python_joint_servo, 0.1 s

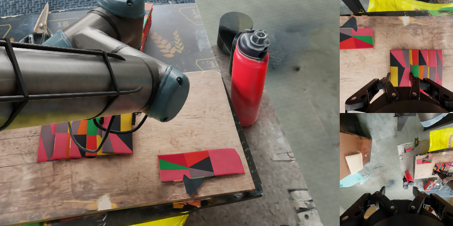R joints 44 -127 110 -95 -69 -41, 375 -368 415, 49 0 -87, 1 100 1, 87. L joints 55 -65 106 -127 -85 -39, 545 111 17, -1 12 -99, -7 99 12, 62. Camera 1 5 716, 63 -1 -78, -1 -100 0
right.servo_j([0.764, -2.211, 1.928, -1.655, -1.212, -0.721])
right.gripper.move(0.087)
left.servo_j([0.959, -1.126, 1.843, -2.210, -1.481, -0.685])
left.gripper.move(0.062)

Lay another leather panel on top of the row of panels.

left.servo_j([0.959, -1.125, 1.848, -2.215, -1.480, -0.683])
left.gripper.move(0.051)
